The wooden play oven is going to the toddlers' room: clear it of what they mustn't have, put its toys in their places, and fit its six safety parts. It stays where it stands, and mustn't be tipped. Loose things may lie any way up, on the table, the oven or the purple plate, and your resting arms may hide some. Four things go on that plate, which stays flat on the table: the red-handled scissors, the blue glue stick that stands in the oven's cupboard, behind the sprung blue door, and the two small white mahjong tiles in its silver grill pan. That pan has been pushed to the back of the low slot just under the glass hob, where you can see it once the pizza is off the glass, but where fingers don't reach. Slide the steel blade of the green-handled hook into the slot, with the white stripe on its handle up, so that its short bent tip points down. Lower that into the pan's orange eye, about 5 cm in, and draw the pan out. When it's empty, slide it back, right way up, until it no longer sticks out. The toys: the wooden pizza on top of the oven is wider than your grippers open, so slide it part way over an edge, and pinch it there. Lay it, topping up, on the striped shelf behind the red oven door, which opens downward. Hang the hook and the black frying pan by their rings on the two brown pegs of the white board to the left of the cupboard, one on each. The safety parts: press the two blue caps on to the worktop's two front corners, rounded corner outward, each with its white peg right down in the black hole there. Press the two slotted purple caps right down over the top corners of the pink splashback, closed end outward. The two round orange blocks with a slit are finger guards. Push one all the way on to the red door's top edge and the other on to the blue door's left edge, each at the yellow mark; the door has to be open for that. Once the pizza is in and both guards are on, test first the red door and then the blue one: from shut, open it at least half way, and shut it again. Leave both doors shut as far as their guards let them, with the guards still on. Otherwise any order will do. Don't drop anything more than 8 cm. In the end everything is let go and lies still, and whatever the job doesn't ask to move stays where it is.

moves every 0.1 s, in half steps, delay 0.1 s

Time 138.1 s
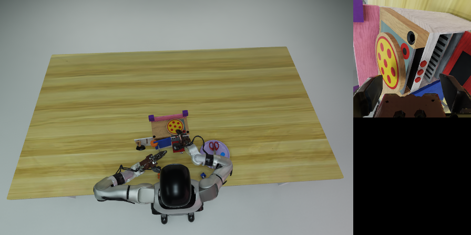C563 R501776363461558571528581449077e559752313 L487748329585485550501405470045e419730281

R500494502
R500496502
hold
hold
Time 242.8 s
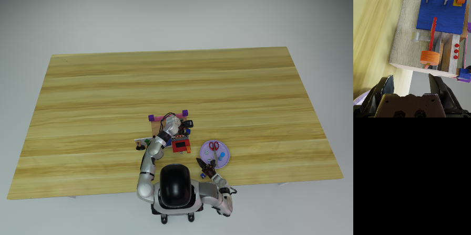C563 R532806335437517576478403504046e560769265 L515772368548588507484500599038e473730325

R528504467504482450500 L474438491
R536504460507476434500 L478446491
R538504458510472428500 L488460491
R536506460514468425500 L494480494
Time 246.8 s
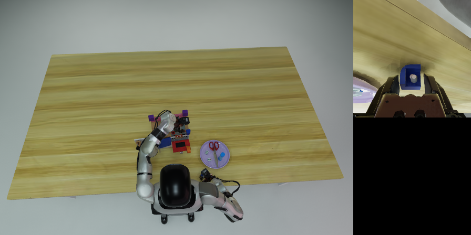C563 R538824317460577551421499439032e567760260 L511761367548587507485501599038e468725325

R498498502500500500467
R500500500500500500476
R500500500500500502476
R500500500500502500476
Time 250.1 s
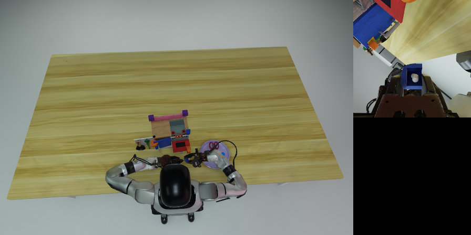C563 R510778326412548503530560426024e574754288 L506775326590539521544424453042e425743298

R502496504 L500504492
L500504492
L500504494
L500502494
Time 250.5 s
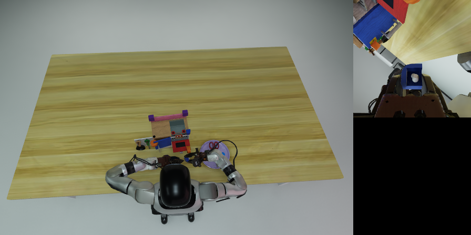C563 R510778327412548504530561426024e574754288 L506776325590539521544423453042e425743298

hold
hold
hold
hold
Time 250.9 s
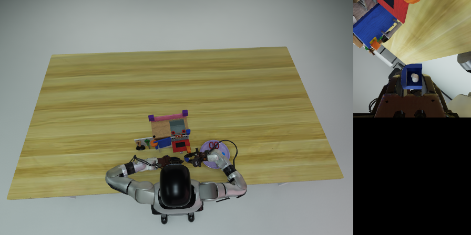C563 R510778327412548503530561427024e574754288 L506776324590539521544423454042e426744298

L510506502
L522510505
L534516508
L535518512502498500500
L529514511
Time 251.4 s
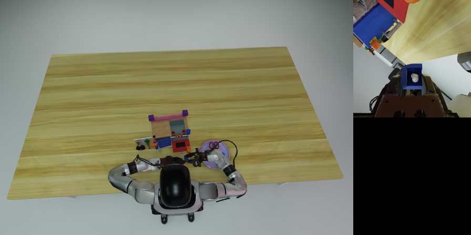C563 R510778327412548503530561427024e574754288 L511778325590538520543422454042e428747300

L519510511
L510506508
L504502506
L502498504502500500489
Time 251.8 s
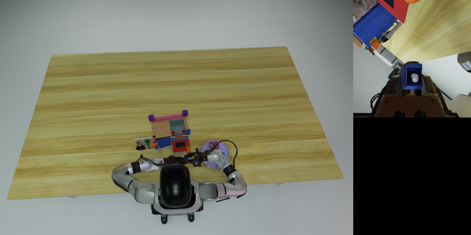C563 R510778327412548503530561427024e574754288 L513780326590539521544423454042e430750302

L502498502502500500489
L502498502502500500493
hold
hold
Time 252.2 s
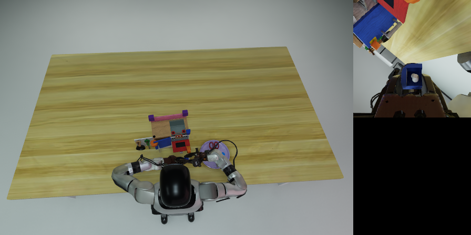C563 R510778327412548503530561427024e574754288 L513780326590539522544423454032e430750302

hold
L500498500500500500485
L500498500500500500485
L500500500500500500491
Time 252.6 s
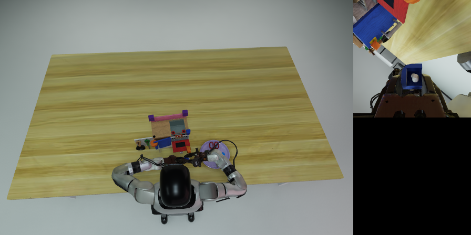C563 R510778327412548504530561426024e574754288 L514779326590538522544423453023e430750302

L500500502500500500494
L500500502500500500494
L500500502500500500494
L498502502500500500504
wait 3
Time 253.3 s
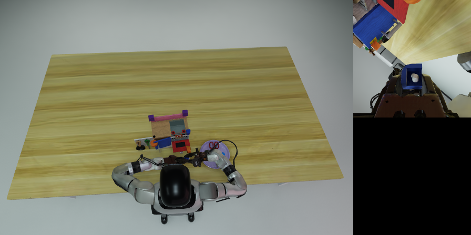C563 R510778327412548504530561426024e574754288 L514779326590538521543423453023e430750302

hold
R500500500500500500515
R500500500500500500515
R500500500500500500513
L502496496
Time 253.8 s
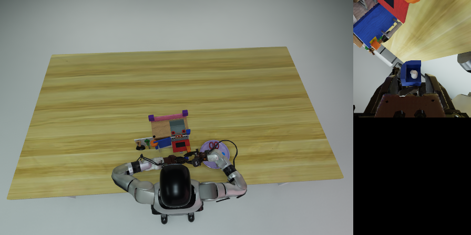C563 R510777327412548504530561427037e574754288 L513780327589539522545423454023e430750302

L504496496
L504496496
L502498496
R510496500
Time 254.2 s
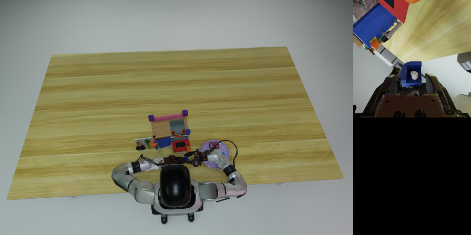C563 R510777327412548504530561427037e574753287 L513780326590539522544423453023e430750302

R520490499
R534480500
R542474500
R536476502
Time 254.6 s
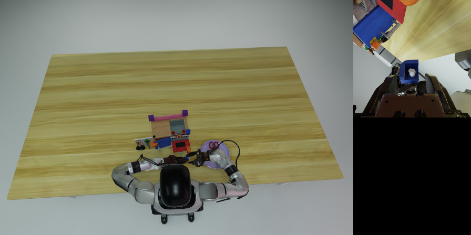C563 R515776326413549503531560426037e575751286 L513779326590538522544423453023e430750302

R526480501
R514488503 L490496506492492502500
R508494502 L480490509486486501500
R504496504 L457478520472470501500
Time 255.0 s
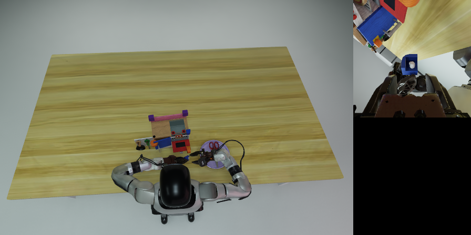C563 R518773326412548503530560426037e577749285 L512779327589540523546422457023e429748301

R502498502 L442468529462458500500
R502498504 L426458536450446502500
R502498504 L420452536442440499500
L416450538440436499500
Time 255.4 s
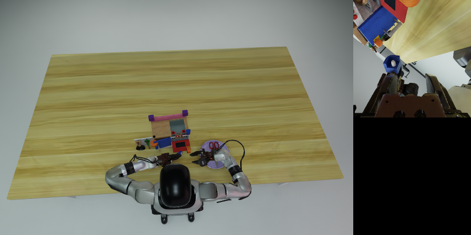C563 R518773326412548503530560426037e577749285 L499773333578550537556417494023e424740296

L416452538438436499500
L422456540438438499500
L424462542438438499500
L432474545436436499500
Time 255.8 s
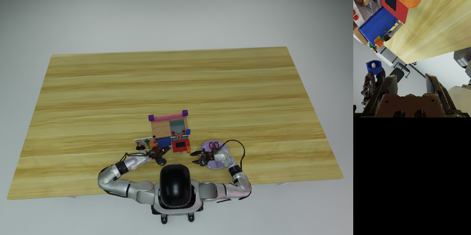C563 R518773326412548504530561426037e577749285 L484765340560568542549427548023e422730293

L436484549434436501500
L444492549434436501500
L447498551434436503500
L449502552434436503500
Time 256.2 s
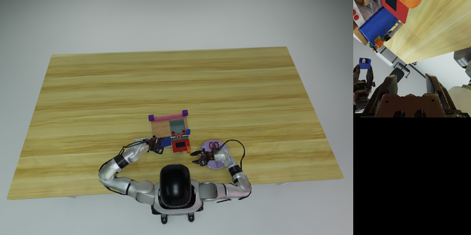C563 R518773326412548504530561426037e577749285 L477764348546582534530450581023e425728299

L448506549432436503500
L450504546438440503500
L454502542444446503500
L460504536456454502500
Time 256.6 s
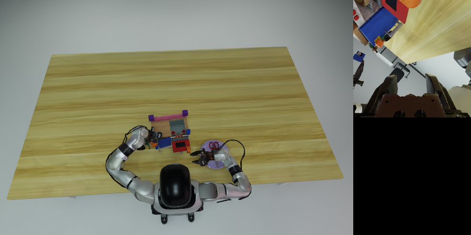C563 R518773326412548504530561426037e577749285 L471765356536592513501485599023e432727310

L464508532464462502500
L475514521480476501500
L485518515492486502500
L492508510
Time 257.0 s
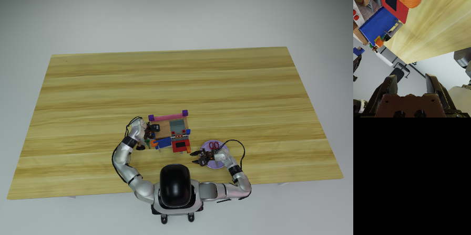C563 R518773326412548504530561426037e577749285 L467768359534594503485502599023e437727315

L498500508e502490500
L498494506
L500492504
L500492506
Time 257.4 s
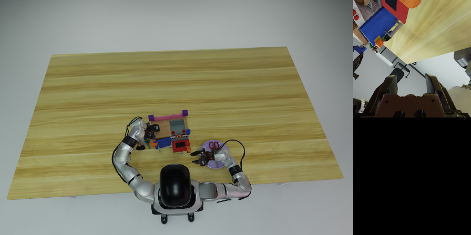C563 R518773326412548504530561426037e577749285 L467770359533594503484502599023e437727315

L500490506
L500490506
L502492504
L500496502
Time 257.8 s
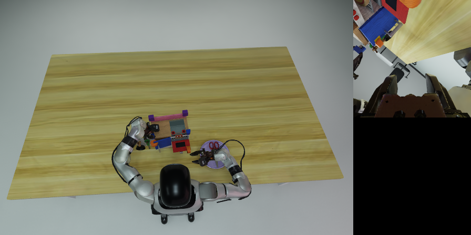C563 R518773326412548504530561426037e577749285 L467769360533594505484501599023e437727315

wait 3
L502502500500500498500
L502506500500500496500
L504508500
L502510498500498496500
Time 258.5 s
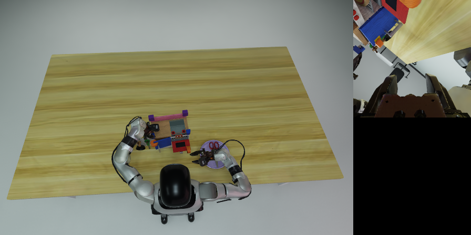C563 R518773326412548504530561426037e577749285 L467769360535594505484501599023e437727315

L500510498
L500510498
L498510496e498492498
L498508494e498490496
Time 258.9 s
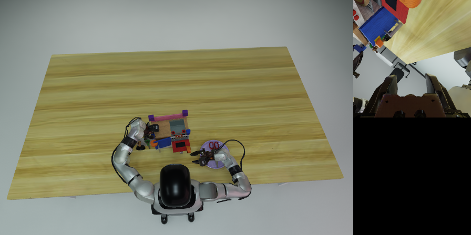C563 R518773326412548504530561426037e577749285 L467770360536593506483500598023e436727314

L496510494
L498508498
L498506504
L502506504
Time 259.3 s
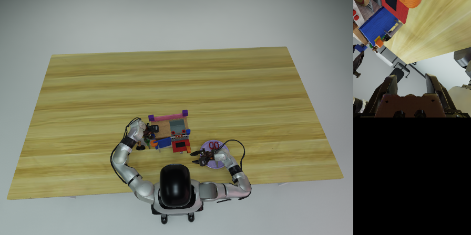C563 R518773326412548504530561426037e577749285 L467771360536593505484501599023e436726314

L504508504
L504508504
L502506504
L498506502
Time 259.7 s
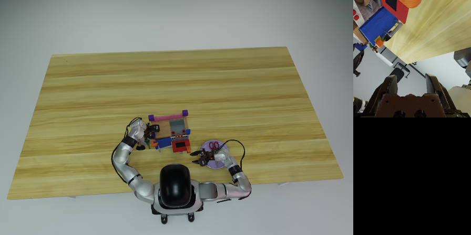C563 R518773326412548504530561426037e577749285 L468771360536593505483501599023e437727315

L498504500
L498504500
L500504500
L500504500
L500504500
hold
L500504502
L502506504
L500512500
L498520498498500502500
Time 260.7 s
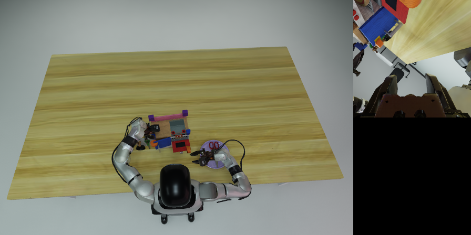C563 R518773326412548504530561426037e577749285 L468772360536593504483502599023e437727315

L496526494496500502500
L494526492494500502500
L494522492494500502500
L494522492494498504500
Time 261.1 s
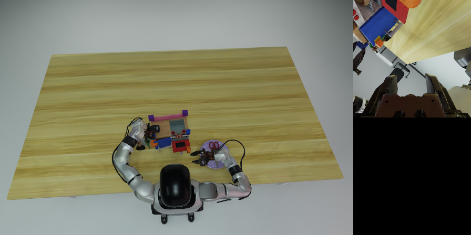C563 R518773326412548504530561426037e577749285 L468773360536593504484502599023e437728315

L494522492494498504500
L494522492494498504500
L496520494
L496520494
L494520494
L496520494
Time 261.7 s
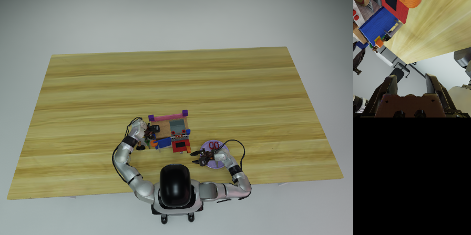C563 R518773326412548504530561426037e577749285 L468773360536593504484502599023e437728315

L496520494
L496520494
L496520494
L494520494
L494520494
L496520494
L496514496498498502500
L498508498500500500500
L498504498502500500516
L498500500502498500516
L498498498500498500511
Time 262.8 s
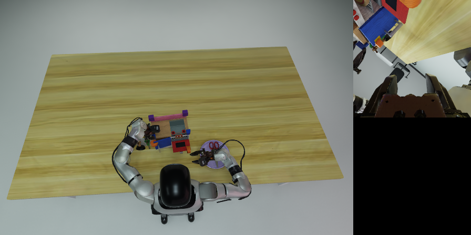C563 R518773326412548504530561426037e577749285 L467774361535593505483501599036e437728315

L500496498
L500496500
L500496500
L500496500
